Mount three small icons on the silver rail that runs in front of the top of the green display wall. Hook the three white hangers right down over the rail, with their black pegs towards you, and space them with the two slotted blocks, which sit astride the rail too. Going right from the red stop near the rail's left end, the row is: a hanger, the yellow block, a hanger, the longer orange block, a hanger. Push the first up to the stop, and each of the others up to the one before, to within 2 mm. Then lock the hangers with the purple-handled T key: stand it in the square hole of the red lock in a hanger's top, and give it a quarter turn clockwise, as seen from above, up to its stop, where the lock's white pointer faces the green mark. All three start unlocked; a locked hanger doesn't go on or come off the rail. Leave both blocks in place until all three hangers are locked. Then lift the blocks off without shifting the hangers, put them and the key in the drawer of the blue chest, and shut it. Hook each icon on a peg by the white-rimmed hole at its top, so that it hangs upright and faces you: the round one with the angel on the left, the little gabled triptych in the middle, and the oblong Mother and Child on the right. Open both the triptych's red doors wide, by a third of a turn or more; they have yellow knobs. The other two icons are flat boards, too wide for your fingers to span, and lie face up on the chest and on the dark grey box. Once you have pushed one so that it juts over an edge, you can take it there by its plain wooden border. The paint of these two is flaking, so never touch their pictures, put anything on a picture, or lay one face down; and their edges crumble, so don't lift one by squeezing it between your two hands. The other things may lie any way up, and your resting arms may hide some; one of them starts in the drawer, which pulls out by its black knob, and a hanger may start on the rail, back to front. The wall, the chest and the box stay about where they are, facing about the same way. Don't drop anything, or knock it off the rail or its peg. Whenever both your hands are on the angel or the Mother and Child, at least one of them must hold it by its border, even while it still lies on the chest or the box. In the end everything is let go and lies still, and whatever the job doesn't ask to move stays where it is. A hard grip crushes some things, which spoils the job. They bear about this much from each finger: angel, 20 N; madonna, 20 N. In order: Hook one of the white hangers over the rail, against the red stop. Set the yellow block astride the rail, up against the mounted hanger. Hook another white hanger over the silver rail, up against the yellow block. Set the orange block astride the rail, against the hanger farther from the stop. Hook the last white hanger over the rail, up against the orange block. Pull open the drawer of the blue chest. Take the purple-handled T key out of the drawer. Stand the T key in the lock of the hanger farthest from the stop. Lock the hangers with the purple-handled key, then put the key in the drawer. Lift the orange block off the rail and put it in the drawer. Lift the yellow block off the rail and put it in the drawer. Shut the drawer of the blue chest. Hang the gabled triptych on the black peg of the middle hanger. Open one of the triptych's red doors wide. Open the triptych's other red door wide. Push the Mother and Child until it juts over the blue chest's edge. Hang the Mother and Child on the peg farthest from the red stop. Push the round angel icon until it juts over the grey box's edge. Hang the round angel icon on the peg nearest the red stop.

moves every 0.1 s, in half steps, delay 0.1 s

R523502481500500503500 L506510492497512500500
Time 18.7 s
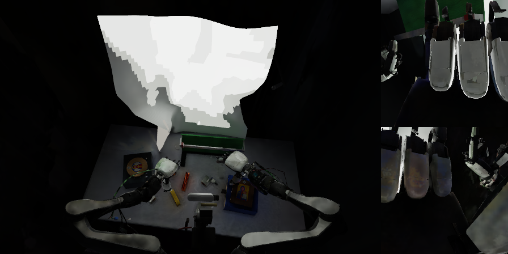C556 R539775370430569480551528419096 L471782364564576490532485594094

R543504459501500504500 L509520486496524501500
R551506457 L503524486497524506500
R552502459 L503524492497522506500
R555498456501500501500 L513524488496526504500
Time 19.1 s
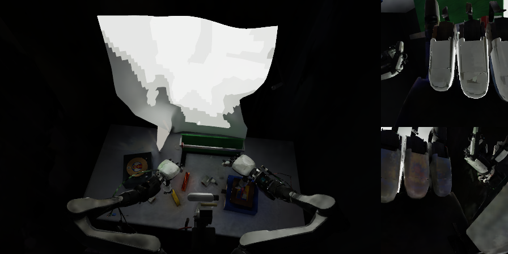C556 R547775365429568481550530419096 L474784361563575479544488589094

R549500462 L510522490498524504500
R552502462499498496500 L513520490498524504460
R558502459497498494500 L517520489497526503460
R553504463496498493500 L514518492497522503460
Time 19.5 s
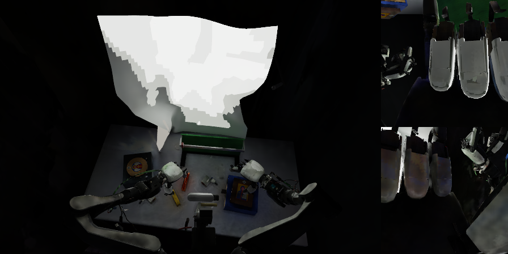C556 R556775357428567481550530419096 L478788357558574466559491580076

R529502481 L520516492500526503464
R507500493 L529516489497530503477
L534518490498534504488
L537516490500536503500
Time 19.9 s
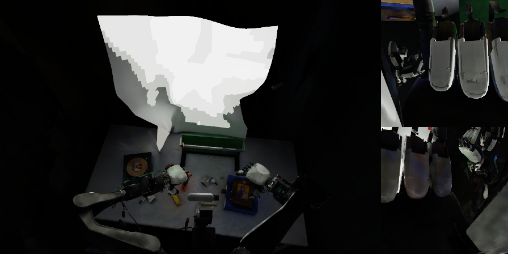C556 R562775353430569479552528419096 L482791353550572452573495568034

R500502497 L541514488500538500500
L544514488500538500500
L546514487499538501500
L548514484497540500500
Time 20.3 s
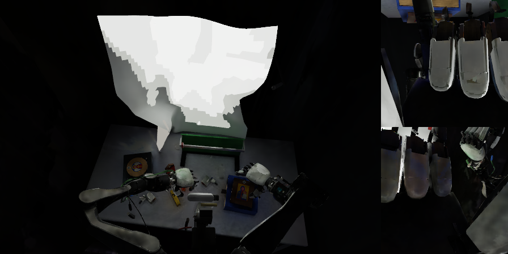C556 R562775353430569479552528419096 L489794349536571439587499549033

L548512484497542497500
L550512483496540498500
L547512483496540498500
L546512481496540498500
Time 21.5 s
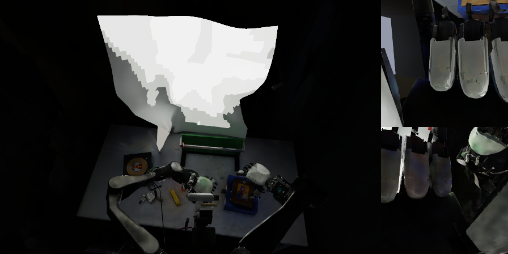C556 R562775353431569479552528419096 L506801339489563423599501486033

L507508493497516500500
L509510492497518500500
L510510490496518498500
L509506495497514500500
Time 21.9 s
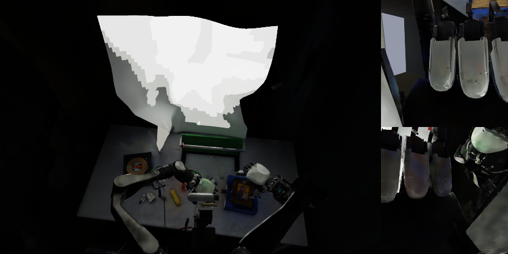C556 R562775353431569479552528419096 L507802337481562424597501476033

L506504497499506499500
L504500502
hold
hold
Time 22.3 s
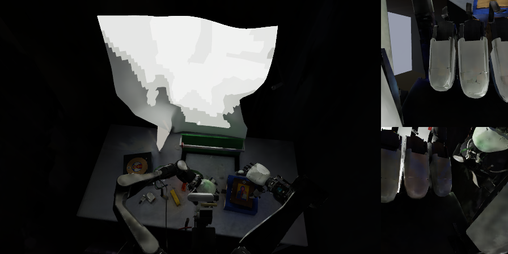C556 R562775353431569479552528419096 L508803336478561424596500472033

hold
hold
L496510487
L493518479
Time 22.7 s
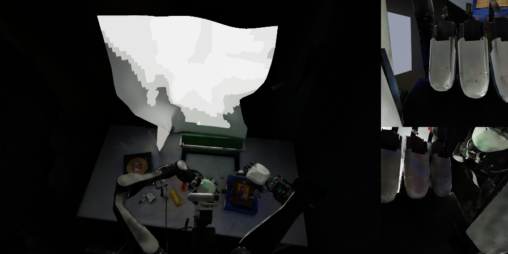C556 R562775353431569479552528419096 L508803337478561424596500472033

L491520473
L491512481
L492510488
L493510490
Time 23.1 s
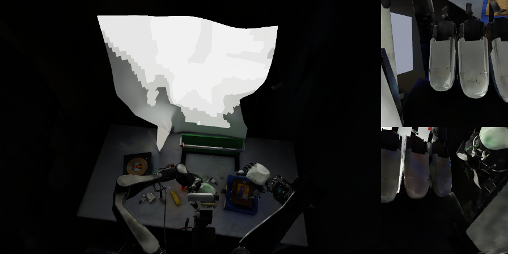C556 R562775353431569479552528419096 L507806333478561424596499471033

L493512487500498503500
L493510487
L493510487
L493510487
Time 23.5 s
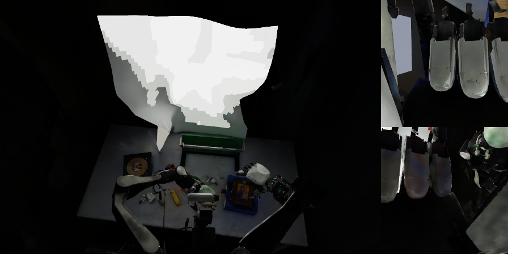C556 R562775353431569479552528419096 L507808331478561424596500472033

L493508490
L494504494500498500469
L496500498500498500469
L497500500500498500482
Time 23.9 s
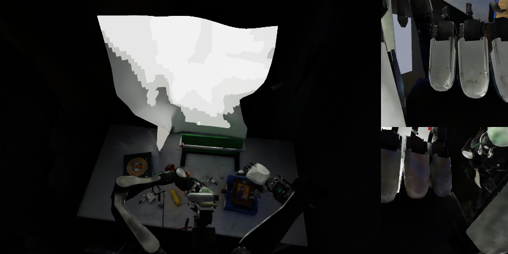C556 R562775353431569479552528419096 L506809329478561424596500472018

L499500501500500500488
L497500500500500500488
L499500501500500500488
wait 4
L500478500
L500454500
L500440514516498496490
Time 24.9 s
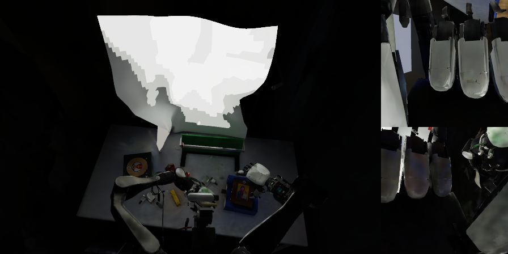C556 R562775353431569479552528419096 L505808329477561424596501472015

L498438527531498492490
L492438541540496492490
L488438548540494492490
L486438558540494490490
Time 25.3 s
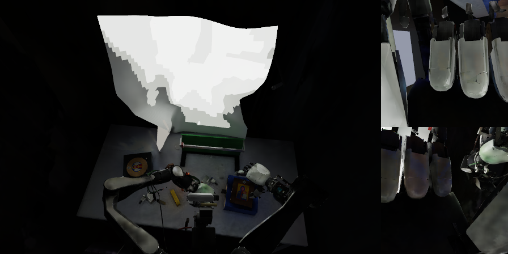C556 R562775353431569479552528419096 L504797334480575437596503473015

L483440563540494490490
L481442570540494492490
L483444575540494492490
L485450575537494492490
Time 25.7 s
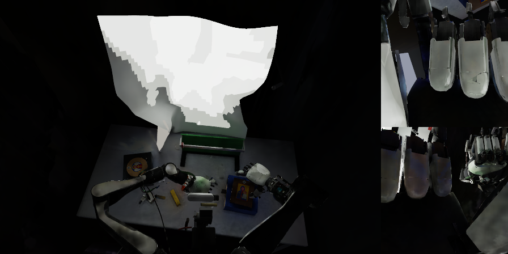C556 R562775353431569479552528419096 L501786346486590459597504476015

L484454570534494492490
L487466553526496495490
L487468553526496495490
L487468562530496494490
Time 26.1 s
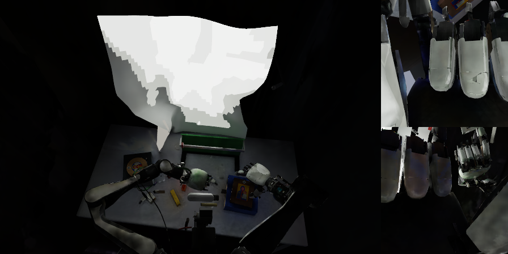C556 R562775353431569479552528419096 L499779358491597478598505479015

L489472555524496494490
L487474556524494494490
L486472566530494494490
L486478555523494495490
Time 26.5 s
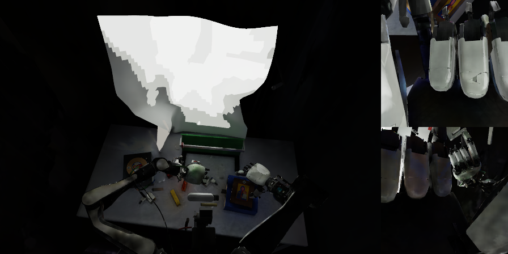C556 R562775353431569479552528419096 L497774369495600497598505481015

L484480556523494495490
L486478566530496494490
L487484551523494495490
L483490549523492495490
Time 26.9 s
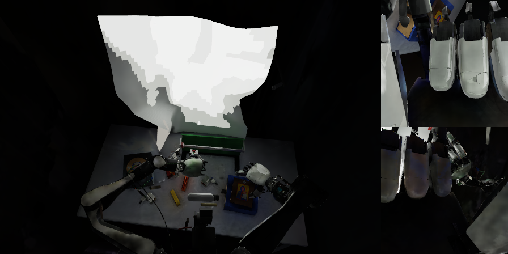C556 R562775353431569479552528419096 L495769380499599516599504483015

L484490556530496494490
L488496539518494496490
L485502539517492498490
L491498539524496496490
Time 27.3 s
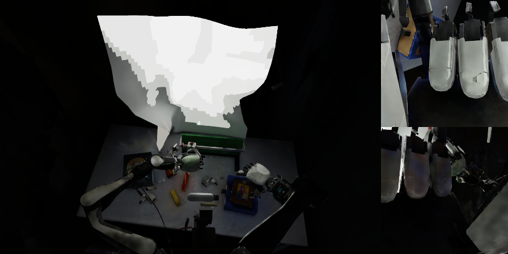C556 R562775353431569479552528419096 L493767388501595530599503486015

L491502537520496495490
L491508528516494496490
L492510524516494496490
L498510518514496498490
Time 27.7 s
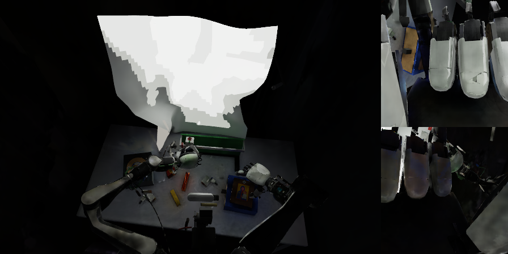C556 R562775353431569479552528419096 L491766395504588548599502488015

L500510514509498497490
L500508508
L500508508507498499490
L503508511514498498490
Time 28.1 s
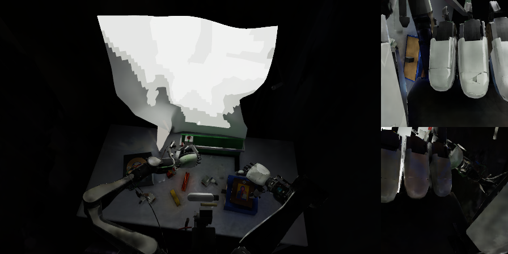C556 R562775353431569479552528419096 L491768398504585553599501490015

L503514511514498498490
L500516506507498499490
L501512501
L503506500
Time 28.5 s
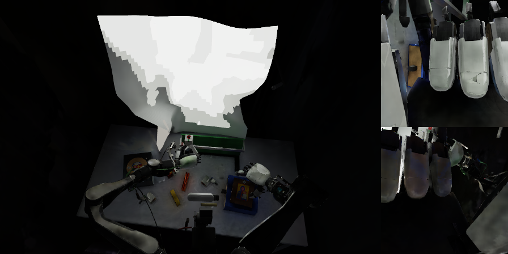C556 R562775353431569479552528419096 L491769400505579561600501491015

hold
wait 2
L498500504
L497502506
L496512504
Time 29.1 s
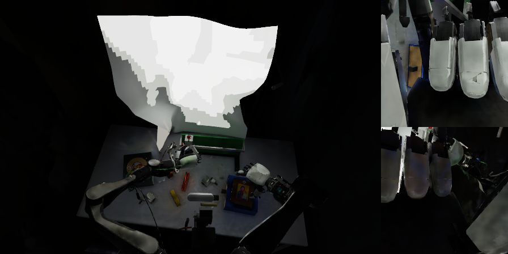C556 R562775353431569479552528419096 L491769400505579561600501491015

L499520501
L500528497
L500530497
L500530497
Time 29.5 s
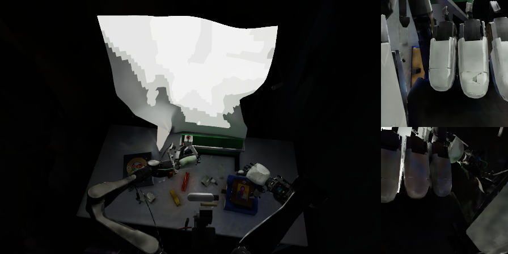C556 R562775353431569479552528419096 L490772401505578562600501491015

L499532499
L500520500
L500518500
L500516500
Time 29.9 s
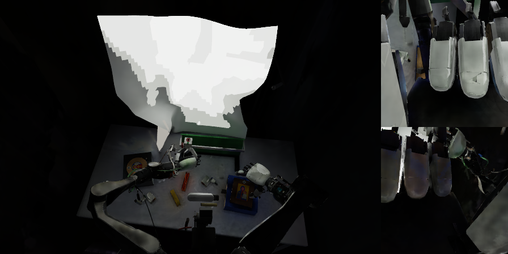C556 R562775353431569479552528419096 L490777401504579561600501491015

L501518499
L500518500
L500518500
L500518500
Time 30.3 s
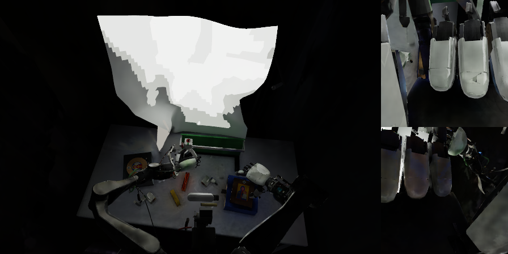C556 R562775353431569479552528419096 L490779401505579561600501491015

L500514500
L500508500
hold
hold
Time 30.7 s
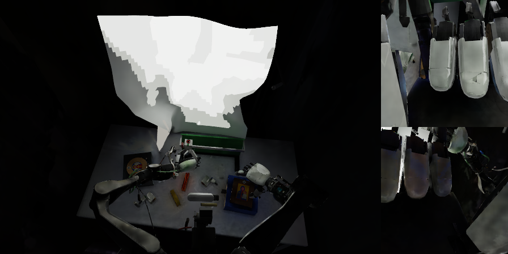C556 R562775353431569479552528419096 L490781401505579561600501491015

hold
L496500501
L490498501
L486498502
L484498504
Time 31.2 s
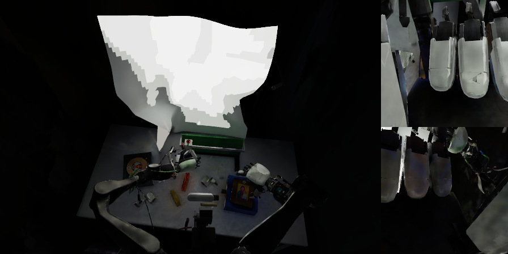C556 R562775353431569479552528419096 L490781401506579561600500490015

L487498504
L489498503
L491498503
L491498503
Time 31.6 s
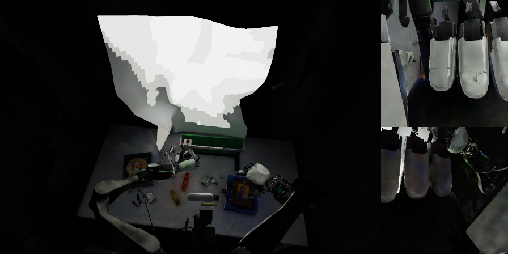C556 R562775353431569479552528419096 L489781401506579561599500490015

L494498503
L494498503
L494498503
L496498501
hold
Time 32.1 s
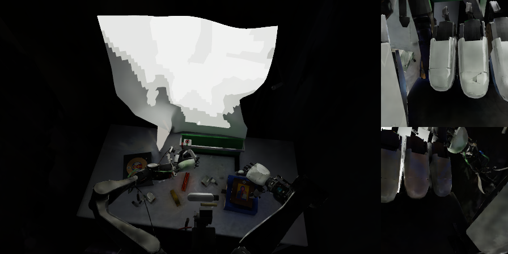C556 R562775353431569479552528419096 L488781401506579561600501490015

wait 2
L500500500501500501517
L500500500501500501517
L500500500500500500513
L500500500500500500508
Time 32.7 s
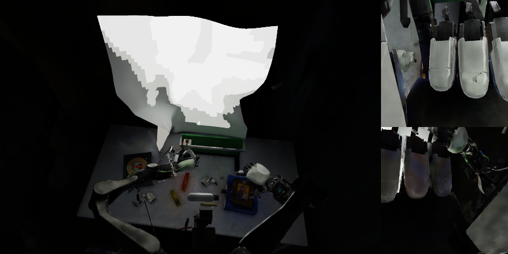C556 R562775353431569479552528419096 L488781401505579561600501490019

L501502499500500500506
L501502499500500500505
L501500499500500500505
L503500500500502500505
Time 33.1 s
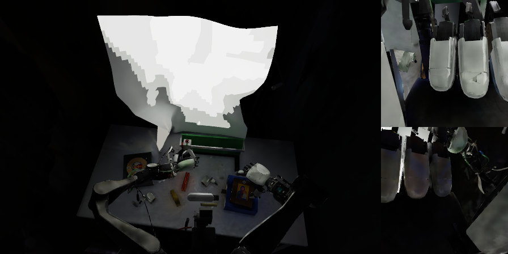C556 R562775353431569479552528419096 L488781401505579561600501491022

hold
hold
hold
hold
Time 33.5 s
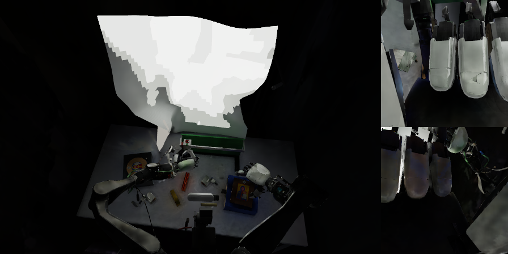C556 R562775353431569479552528419096 L488781401505579561600502490022

L500482486
L498464472
L494456464493496498500
L488460464485492495500
L485470464478490494500
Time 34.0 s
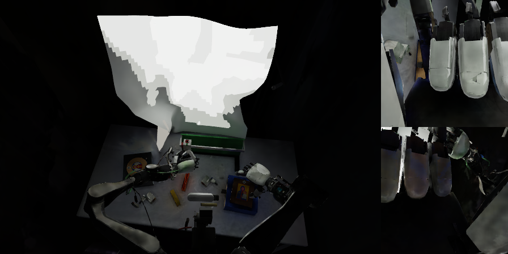C556 R562775353431569479552528419096 L488778397505581559600501491022

L484480460472488494500
L483488459472486494510
L481494457472486494510
L480504453469486494508
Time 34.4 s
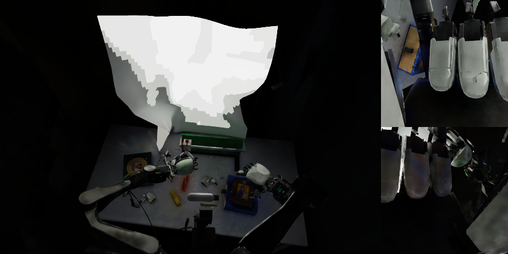C556 R562775353431569479552528419096 L485775389505591541600495500024

L477508453470488495506
L477516450469486494505
L477520450469486494505
L476530446466486494505
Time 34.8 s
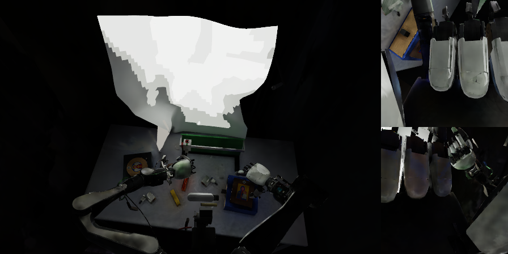C556 R562775353431569479552528419096 L481778378507598516599490513028

L474532447468486495500
L474538447466486494500
L476540448466488494500
L476544448463486493500
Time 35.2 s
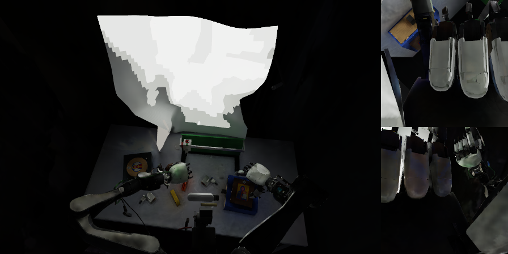C556 R562775353431569479552528419096 L477784369512599494596490525028

L477546450465486495500
L478548454465486495500
L483548459466488494500
L488532476479492495500
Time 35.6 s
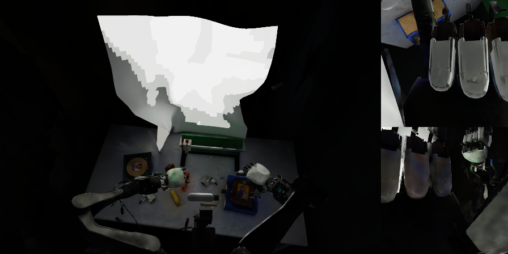C556 R562775353431569479552528419096 L473792359519594472593492537028

L492530480480494497500
L495530480479494495500
L495530480480494497500
L496522487486496497500
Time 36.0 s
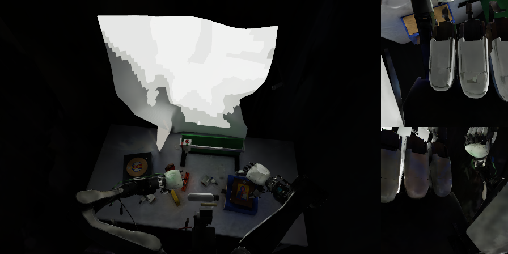C556 R562775353431569479552528419096 L472797356523589461591495542028

L499518490487496498500
L500518492487496498500
L499518493489496497500
L499518493489496497500
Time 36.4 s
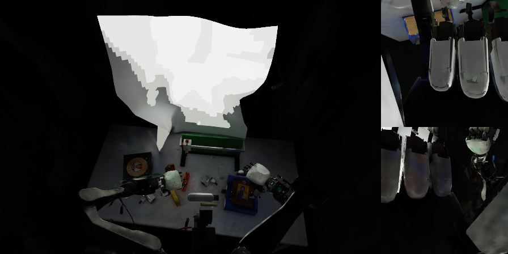C556 R562775353431569479552528419096 L471801354527584453589497546028

L497516491489496497500
L500516492490496498500
L502512493492498500500
L502506496
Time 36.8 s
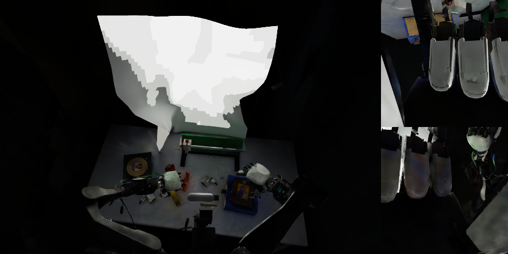C556 R562775353431569479552528419096 L470804352530580448587499549028

hold
hold
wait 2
L501514499
L501528499
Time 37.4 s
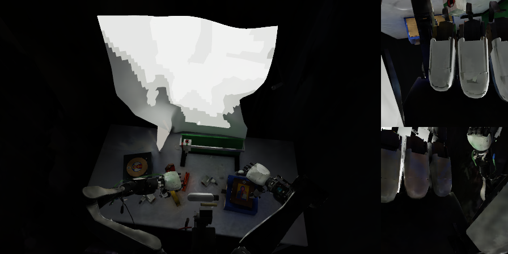C556 R562775353431569479552528419096 L470805352529580447587500549029

L502534496
L503532494
L502526496
L502516496
